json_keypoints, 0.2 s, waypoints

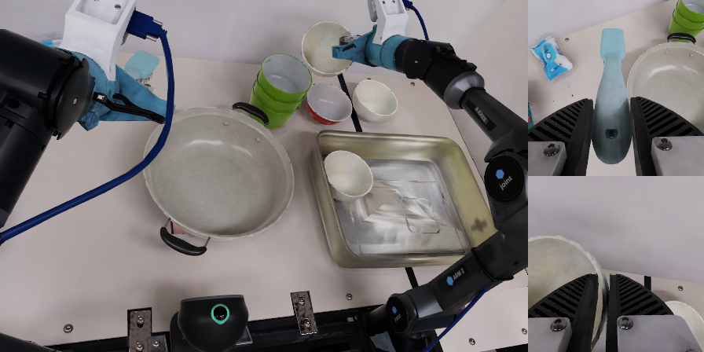R 519 -286 205, 80 0 -59, 11 -98 15, 9. L 273 174 300, 64 -26 -72, -37 -93 0, 30. Camera -107 193 734, 48 -35 -80, -18 -94 30
{"right": {"points": [422.7, -286.5, 276.3, 517.5, -271.6, 202.9, 520.8, -300.3, 207.2]}, "left": {"points": [195.8, 205.7, 386.4, 263.3, 150.7, 300.1, 282.3, 197.5, 299.8]}}

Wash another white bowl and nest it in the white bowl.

{"right": {"points": [427.7, -316.6, 275.7, 519.6, -312.3, 198.0, 519.6, -332.2, 199.5]}, "left": {"points": [195.8, 205.7, 386.4, 269.0, 164.8, 300.0, 276.5, 183.4, 299.9]}}
